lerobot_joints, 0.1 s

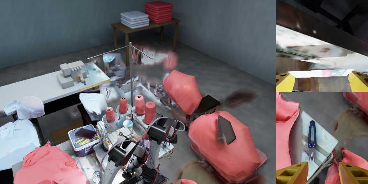R joints -64 100 42 -1 -8 -14, 186 -493 129, 36 -40 -84, -74 -67 0, 36. L joints -70 138 81 -45 -28 72, 194 -135 35, 39 34 -86, -58 81 6, 68. Camera -460 208 1226, 67 -44 -59, -55 -83 0
{"right_j1.pos": -63.9, "right_j2.pos": 100.1, "right_j3.pos": 42.2, "right_j4.pos": -0.6, "right_j5.pos": -8.2, "right_j6.pos": -13.9, "right_grip.pos": 38, "left_j1.pos": -70.5, "left_j2.pos": 138.2, "left_j3.pos": 80.6, "left_j4.pos": -44.7, "left_j5.pos": -27.9, "left_j6.pos": 71.8, "left_grip.pos": 72}

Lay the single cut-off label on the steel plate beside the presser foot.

{"right_j1.pos": -63.9, "right_j2.pos": 100.1, "right_j3.pos": 42.2, "right_j4.pos": -0.6, "right_j5.pos": -8.2, "right_j6.pos": -13.9, "right_grip.pos": 39, "left_j1.pos": -70.7, "left_j2.pos": 136.0, "left_j3.pos": 80.2, "left_j4.pos": -45.1, "left_j5.pos": -27.7, "left_j6.pos": 71.4, "left_grip.pos": 69}
